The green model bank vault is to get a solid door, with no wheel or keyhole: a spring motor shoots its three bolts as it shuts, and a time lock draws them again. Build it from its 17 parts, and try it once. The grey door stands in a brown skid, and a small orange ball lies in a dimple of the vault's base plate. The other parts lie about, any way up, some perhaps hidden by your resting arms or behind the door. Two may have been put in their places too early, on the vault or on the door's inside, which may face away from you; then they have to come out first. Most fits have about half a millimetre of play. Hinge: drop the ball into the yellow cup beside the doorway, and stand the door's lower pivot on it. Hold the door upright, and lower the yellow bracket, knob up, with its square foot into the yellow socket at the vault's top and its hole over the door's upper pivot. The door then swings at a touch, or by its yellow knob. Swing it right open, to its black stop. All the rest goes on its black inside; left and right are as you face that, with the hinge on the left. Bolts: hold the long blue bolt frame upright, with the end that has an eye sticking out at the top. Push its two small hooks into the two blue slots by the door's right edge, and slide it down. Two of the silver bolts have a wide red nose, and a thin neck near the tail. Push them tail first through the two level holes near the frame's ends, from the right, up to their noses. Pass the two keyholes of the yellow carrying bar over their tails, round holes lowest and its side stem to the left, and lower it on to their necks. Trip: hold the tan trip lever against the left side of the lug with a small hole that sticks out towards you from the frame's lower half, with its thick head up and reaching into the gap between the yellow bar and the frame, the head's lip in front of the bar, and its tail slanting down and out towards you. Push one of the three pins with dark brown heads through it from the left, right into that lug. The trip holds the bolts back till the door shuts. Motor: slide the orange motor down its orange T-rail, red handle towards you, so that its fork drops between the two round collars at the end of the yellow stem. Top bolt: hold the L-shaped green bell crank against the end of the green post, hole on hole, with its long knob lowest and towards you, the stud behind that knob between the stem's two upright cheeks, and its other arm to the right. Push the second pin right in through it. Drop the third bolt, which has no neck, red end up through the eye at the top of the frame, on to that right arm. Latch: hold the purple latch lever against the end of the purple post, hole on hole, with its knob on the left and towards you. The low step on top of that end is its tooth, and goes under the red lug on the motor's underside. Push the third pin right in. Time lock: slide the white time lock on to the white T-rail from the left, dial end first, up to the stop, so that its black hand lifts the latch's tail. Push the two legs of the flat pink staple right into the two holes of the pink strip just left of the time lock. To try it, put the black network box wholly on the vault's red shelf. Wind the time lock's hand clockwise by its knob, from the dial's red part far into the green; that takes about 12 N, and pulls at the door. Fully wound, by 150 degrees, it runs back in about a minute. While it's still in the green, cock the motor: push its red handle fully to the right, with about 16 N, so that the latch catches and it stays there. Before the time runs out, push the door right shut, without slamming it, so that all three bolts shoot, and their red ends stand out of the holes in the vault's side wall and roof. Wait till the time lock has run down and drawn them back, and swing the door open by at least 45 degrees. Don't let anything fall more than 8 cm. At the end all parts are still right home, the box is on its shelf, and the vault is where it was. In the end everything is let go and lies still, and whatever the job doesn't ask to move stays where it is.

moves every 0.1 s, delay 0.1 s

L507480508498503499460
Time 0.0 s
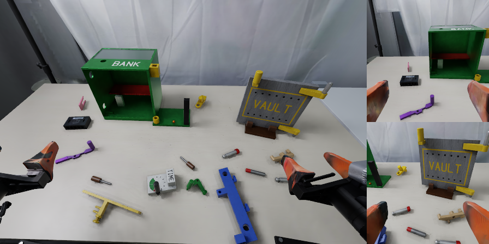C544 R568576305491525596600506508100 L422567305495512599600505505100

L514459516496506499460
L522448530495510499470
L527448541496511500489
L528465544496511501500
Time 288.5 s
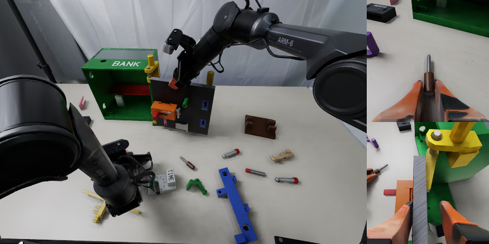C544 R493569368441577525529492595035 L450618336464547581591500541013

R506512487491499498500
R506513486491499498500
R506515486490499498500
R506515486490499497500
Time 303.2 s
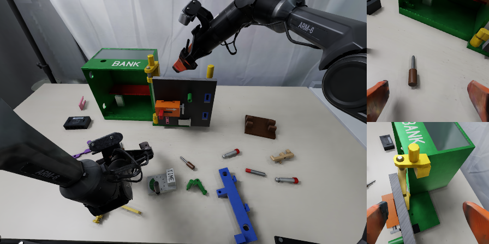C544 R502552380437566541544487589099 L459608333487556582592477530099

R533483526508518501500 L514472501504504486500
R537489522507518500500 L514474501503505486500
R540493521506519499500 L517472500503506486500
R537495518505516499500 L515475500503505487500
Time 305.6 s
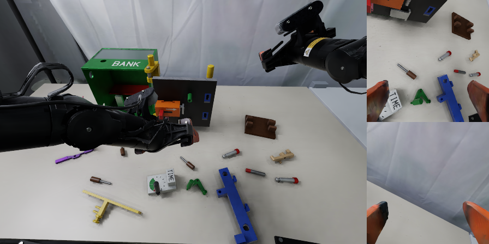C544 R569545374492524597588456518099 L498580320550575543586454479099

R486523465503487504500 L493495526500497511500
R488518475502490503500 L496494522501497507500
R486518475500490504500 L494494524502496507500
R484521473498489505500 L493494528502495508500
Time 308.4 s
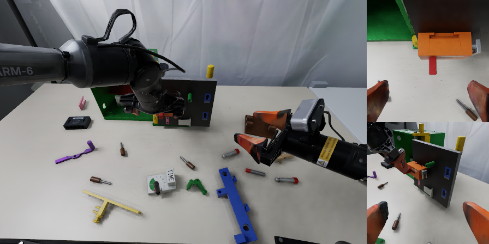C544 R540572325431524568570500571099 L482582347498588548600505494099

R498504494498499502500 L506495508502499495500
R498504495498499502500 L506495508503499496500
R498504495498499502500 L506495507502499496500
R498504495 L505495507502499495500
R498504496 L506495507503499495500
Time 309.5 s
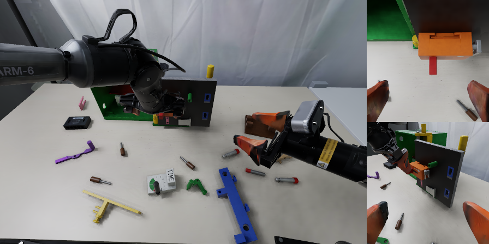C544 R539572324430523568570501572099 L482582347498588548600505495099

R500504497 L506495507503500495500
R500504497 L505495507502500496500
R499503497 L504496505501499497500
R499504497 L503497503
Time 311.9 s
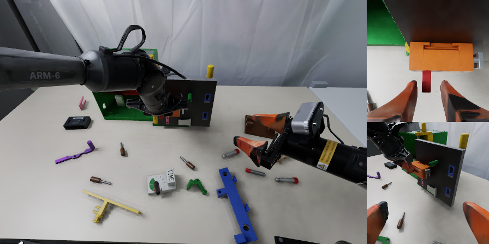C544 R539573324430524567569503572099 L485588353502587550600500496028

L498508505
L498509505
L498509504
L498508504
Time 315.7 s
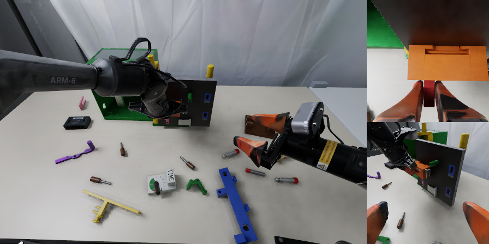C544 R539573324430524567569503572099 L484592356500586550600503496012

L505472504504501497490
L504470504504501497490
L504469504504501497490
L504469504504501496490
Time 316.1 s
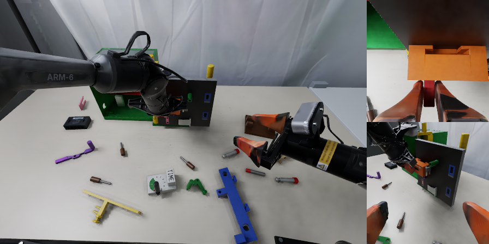C544 R539573324430524567569503572099 L484589356499587550600503496012

L504470503504500496490
L503471503504500497490
L503471503503500497490
L503472503503501497490
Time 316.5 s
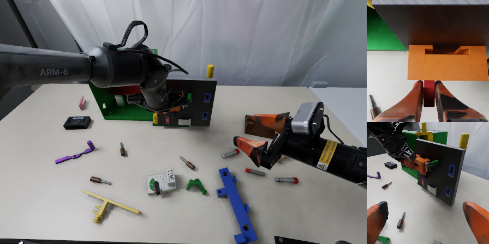C544 R539573324430524567569503572099 L484585356499587550600504496012

L503474503504501496490
L503477503504501496490
L502480503503500496490
L502483503503500497490
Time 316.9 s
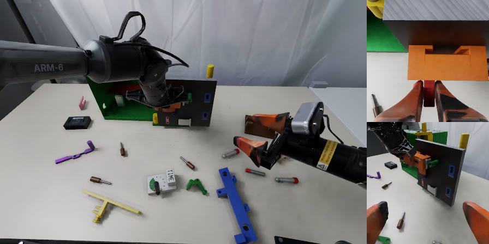C544 R539573324430524567569503572099 L484583356499586550600503496012

L502483503503500497490
L502484503503500497490
L502484503503500497490
L502484503503500497490
L502484503504500497490
L502484503504500497490
L502485503503500497490
L502485503503500497490
L502485503504500497490
L502485503504500497490
L502485503503500497490
L502486491503501497490
L503488479503501497490
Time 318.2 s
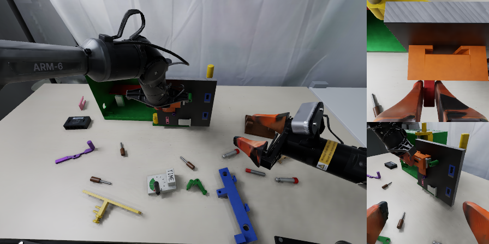C544 R539573324430524567569503572099 L484582355499587550600503496012

L489493477504503498490
L477499480505506499490
L477499489505505499490
L473501500505504501490
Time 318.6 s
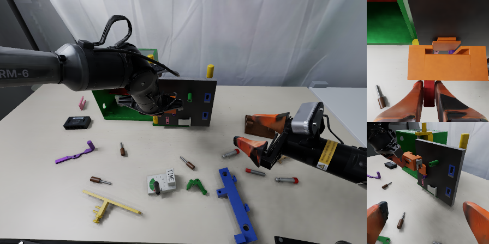C544 R539573324430524567569503572099 L480583348501586551600502494012

L470503507504504502490
L465505509504505503490
L462507509503504504490
L463509509502504505490
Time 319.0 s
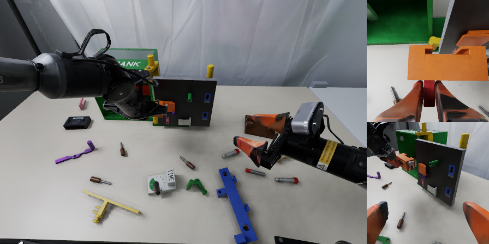C544 R539573324430524567569503572099 L467588349499585553599506492012

L464509509502503505490
L464510508502503504490
L464512508501503504490
L465513508501503504490
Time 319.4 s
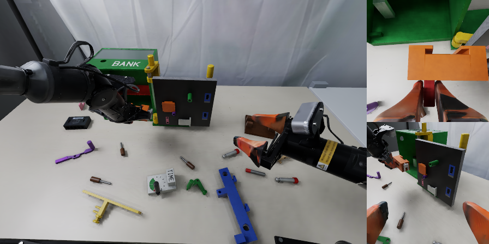C544 R539573324430524567569503572099 L456593351495585552599511491012

L465515508500502504490
L465517509500502503490
L466518509500501503490
L467519511
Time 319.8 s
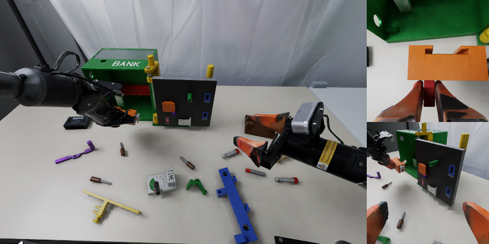C544 R539573324430524567569503572099 L442600354492586550598516490012

L469519513500501502490
L471517514
L481510510
L489510509502501500490
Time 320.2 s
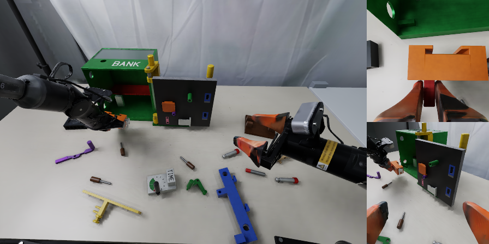C544 R539573324430524567569503572099 L431607357490587549598517490012

L493511509
L494512508
L495508506
L498506503
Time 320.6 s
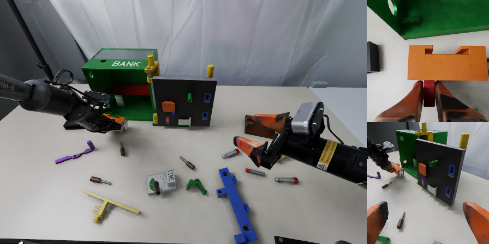C544 R539573324430524567569503572099 L429612359489586549598518490012

L501505502
L502506501
L503505500
L503505500
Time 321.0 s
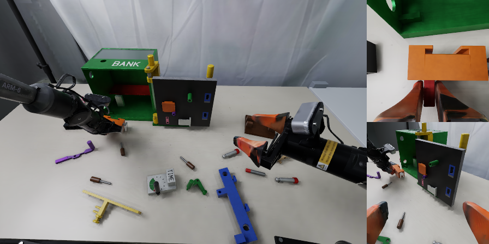C544 R539573324430524567569503572099 L429615360489586550598518490012

L502505500
L502505500
L502505499
L501504498
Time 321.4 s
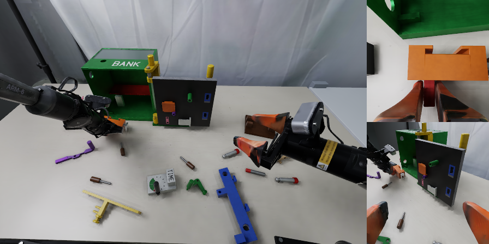C544 R539573324430524567569503572099 L429615361490585552598517491012

L501504496
L501504496
L501504496
L501504496
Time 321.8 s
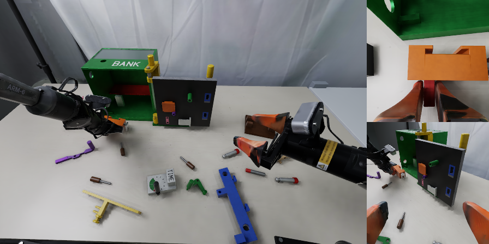C544 R539573324430524567569503572099 L429616361490585552598517491012

L500504496
L501504496
L501504496
L500504496
L501504496
L501504496
L500504496
L501504496
R507494511504505495500 L501504496498500500516
R515487523508510491500 L501504496498500500516
R522479532511514489500 L500503496499501500512
R526472536513517488500 L500501497
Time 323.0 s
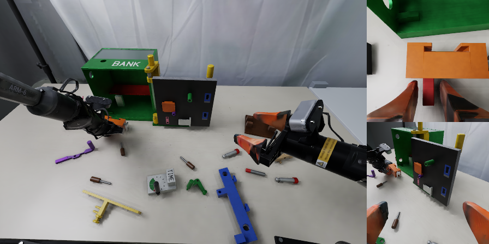C544 R542571328436525572574495567099 L429617360490585551598517490026

R521476527511513491500 L500500498
R523470526511514492500 L502488491
R526464528512516491500 L503476484
R527458527512518492500 L513471479498503501509
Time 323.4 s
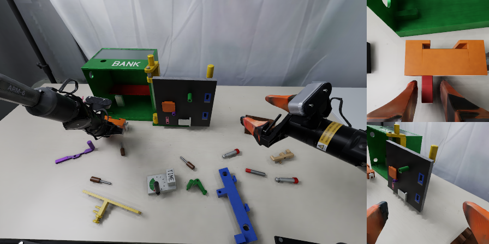C544 R549564337449522583582481555099 L430614359492585552598516490027

R527456524511518493500 L523472478496505502509
R524460519509516495500 L526478478495506503505
R523460514508516497500 L532486481495508503500
R522458510507516499500 L537490486495511503500
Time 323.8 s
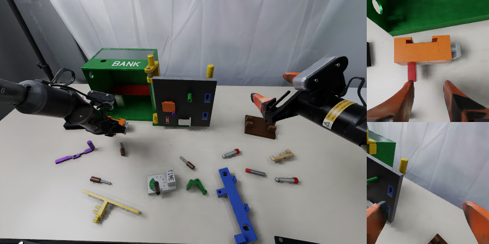C544 R555554343464517592587471539099 L437608353492587549597518483035

R523455508507516499500 L541491489495512502500
R517465505506512500500 L530492493496509502500
R515464500504511501500 L530493492496509501500
R514460496503511503500 L534495490496510501500
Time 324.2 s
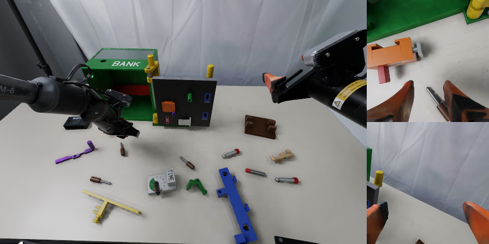C544 R561543346480512597592468523099 L450606350496589545593519469035

R516453494503513505500 L540496488495512501500
R513463494503510505500 L531498490496510501500
R508466488500508507500 L530499489496510501500
R503465481498506508500 L533499486495511501500
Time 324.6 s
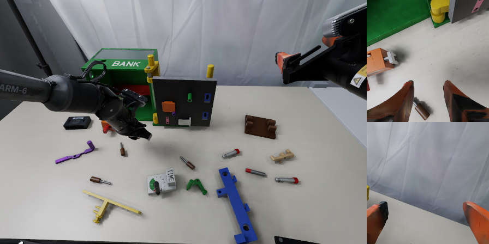C544 R565532344490510599595472513099 L461605348501590543588519457035

R501461476497506511500 L539499484494513501500
R501469480498504509500 L530499487495510501500
R496475477496501509500 L529499486495510501500
R490477472494497510500 L532499483495511501500
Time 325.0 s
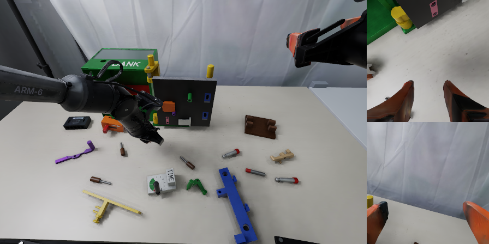C544 R564524339493513599597480510099 L472605344505592539583518446035

R485476466493495511500 L538499480495513501500
R488480473496495508500 L529499483496511501500
R487484472496494506500 L529499482496511501500
R484485469495492506500 L531499480495512501500
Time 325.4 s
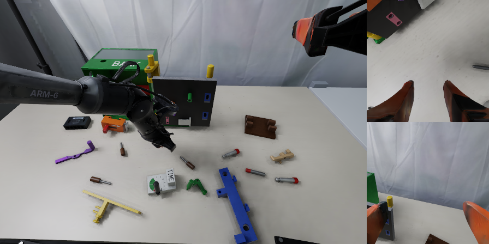C544 R560518330487519597598490515099 L483605340509593534575516436035

R480484464494489506500 L536499477494513500500
R486486472496492505500 L527499480495510500500
R493489482499495503500 L527499479495511500500
R498491491 L529499476495512501500
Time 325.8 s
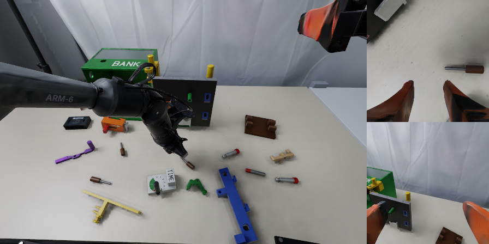C544 R554514321476523594597497525099 L493605334513595528565513425035

R500494495 L534499472495514501500
R501493495 L526499477496511500500
R502493495 L525499476496511500500
R503493496 L527499473495512500500
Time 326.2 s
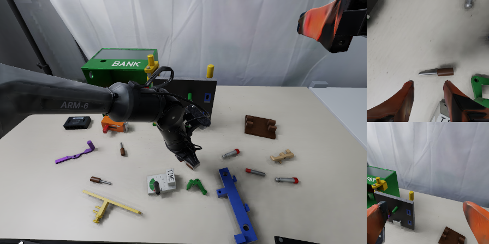C544 R553515321474523594596498527099 L502605327516596524556511418035

R502493496 L531499469495514501500
R502493496 L524499475496511500500
R502493495 L523499473496512500500
R503493496 L524499470495513500500
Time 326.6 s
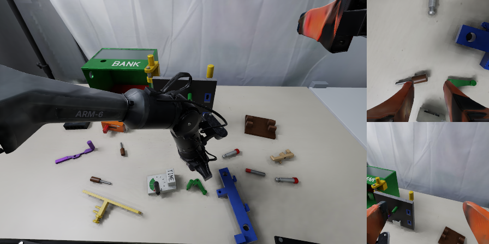C544 R553515321475523594596498527099 L512605319519597518543508410035

R503493496 L526498467495514501500
R501493495 L521498472496511501500
R502493495 L517498475496510501500
R502493496 L514498478496508500500
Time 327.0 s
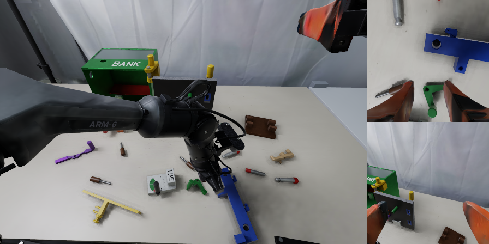C544 R554515321475523594596498527099 L520606311520597512531506405035

R502493496 L512498479496508500500
R502493495 L511498481497507500500
R502493495 L509498483497506500500
R502493496 L508498485497505500500
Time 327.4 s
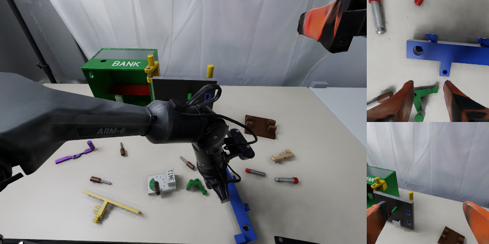C544 R554515321475524594596498527099 L523606307521597509525504403035

R502493496 L506498487497505500500
R502493496 L506498488498504501500
R502493496 L506498488498504501500
R502493496 L505497488498504500500
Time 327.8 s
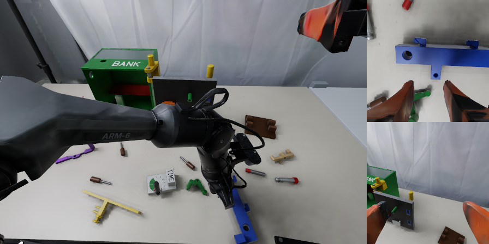C544 R554514321475523594596498527099 L525606304521597507521503402035

R502494496 L503497490498504500500
R501495497 L501497493498502500500
R501497498 L501497494
L501497495
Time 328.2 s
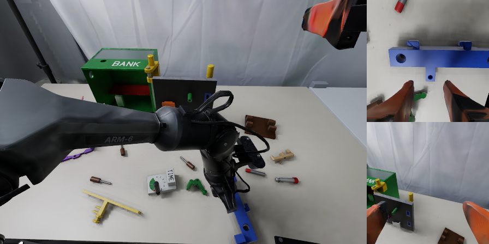C544 R554513320475522594596498526099 L526606302521597506519502402035

L500497495
L500498495
L500498495
L500497495
L500498495
L500498495
L500497495
L500497495
L500497495
L500497495
L502507496
L504516498
L504515499
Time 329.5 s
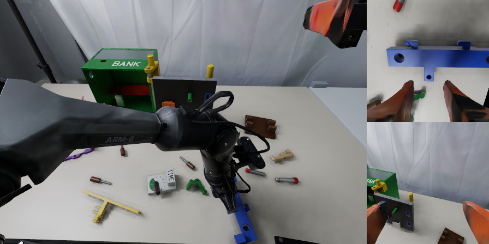C544 R554513320475522594596498526099 L526607302521598505519501402035

L505516501
L505515501
L505516501
L503511501
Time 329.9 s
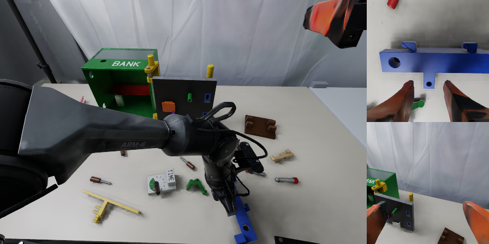C544 R554513320475522594596498526099 L527613302520598505519501402035

L503509500499501498500
L503509500
L503510500
L502510501
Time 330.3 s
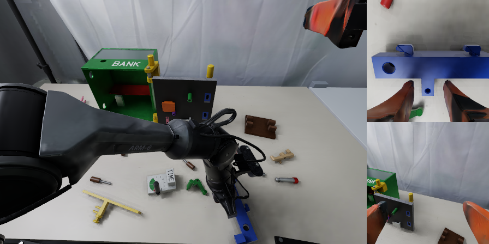C544 R554513320475522594596498526099 L528616302521598503518500402035

L502509502
L502509502
L501507501
L501504501
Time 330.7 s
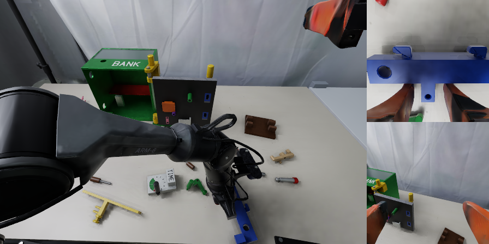C544 R554513320475522594596498526099 L529618302521598503518499402035

hold
hold
L500501501500500499465
L500501501500500499465
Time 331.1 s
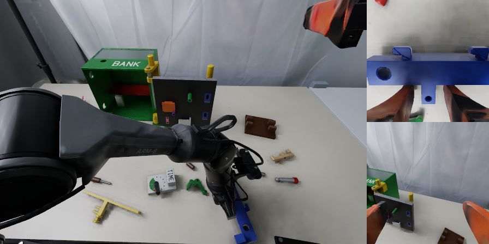C544 R554513320475522594596498526099 L529619302522598503517499402028

L500501501500500499480
L499501501500499500485
L499501501500499500485
L500501501500499500485
L500501501
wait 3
R486504506500496504460 L493490502501498500490
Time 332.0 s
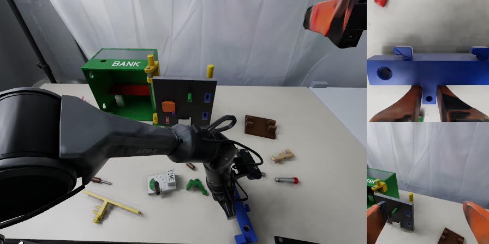C544 R554513320475522594596498526099 L529619302522597503517500401016

R473508511500492508460 L486479503501496501490
R469510513500491509464 L483475504501495501490
R464516516499490511483 L480472509500490499490
R460519515498489513494 L478472512500486497490
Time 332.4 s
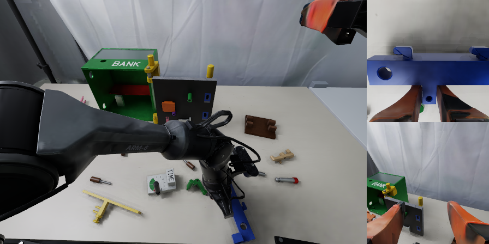C544 R547513322466519592594504534053 L525615302520598504521500402016

R465517513498491512500 L480477512499486497490
R464518511498491512500 L481476512499484496490
R462520509497491513500 L481475512499483494490
R467519508497492512500 L484476510499485494490
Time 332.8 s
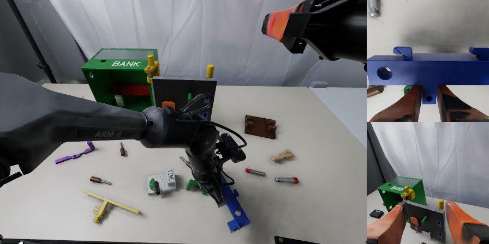C544 R534518325452514587587519545050 L518609306522597507539498408016

R466521505497493513500 L485475508498484493490
R464523503496493514500 L485472506498483492490
R468522502496494513500 L487474505498485493490
R469525500495495513500 L486470497498485492490
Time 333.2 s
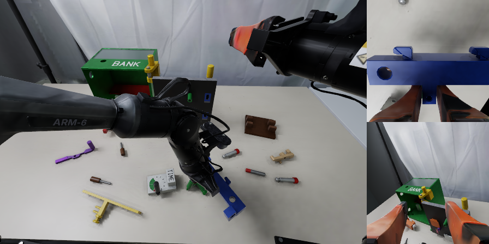C544 R523524326443509581579533552050 L512602308525596508554493416016

R468528498495495514500 L485466489496484491490
R472527498496497512500 L486468487496486491490
R476531496495499511500 L485469485495486491490
R478534493495499511500 L483470482495486491490
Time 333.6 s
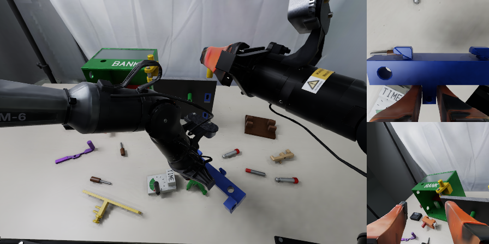C544 R513532325437505577570547554050 L508595305531595509564487424016

R480534492495499511500 L482472482495486492490
R488523496497499508500 L480472479494485491490
R495513499498500504500 L478471477492483490490
R499507500 L482476481493486492490
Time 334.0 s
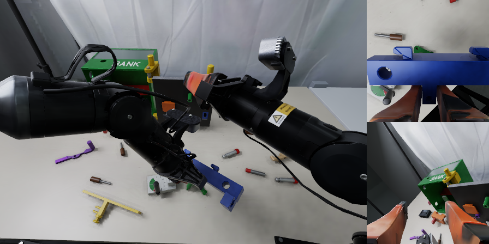C544 R507540322435502576563557552050 L501587299537592509573477436016

R500506500 L487471481494488490490
R500507501 L490465481495489487490
R500507501 L492468484496490488490
R500507501 L496464484497492487490
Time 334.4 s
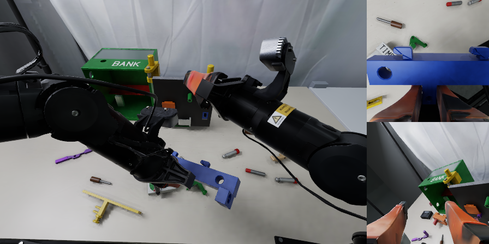C544 R507540322435501576563558552050 L497578293545589509578465449016

R500507501 L498461484498493486490
R500507500 L498458484498494485490
R499507500 L499468488498495489490
R499507500 L498474489498497491490
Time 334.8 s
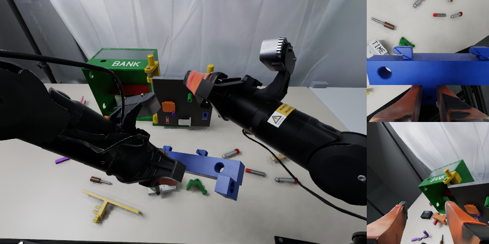C544 R507540322435501576563558552050 L496567288556582511577454456016

R500507501 L498475489499497491490
R500507501 L499474489499498491490
R500507501 L499477491499498492490
R500507501 L499480492499499493490
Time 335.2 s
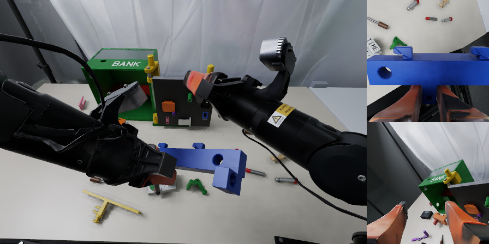C544 R507540322435501576563558552050 L495561285562578512574447460016

R500507501 L500481493500499493490
R500507500 L500482494500499494490
R499507500 L500483494500499494490
R500507500 L500483495500499494490
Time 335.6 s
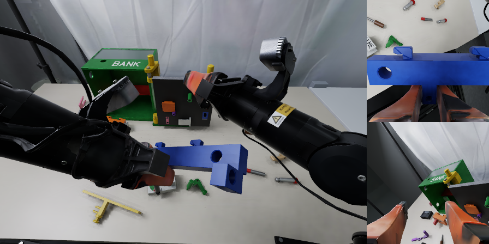C544 R507540322435501576563558552050 L495558284565575512573443461016

R500507501 L500482495501499494490
R500507501 L500485496501499495490
R500507501 L501488497501500496490
R500507501 L501490498501500497490
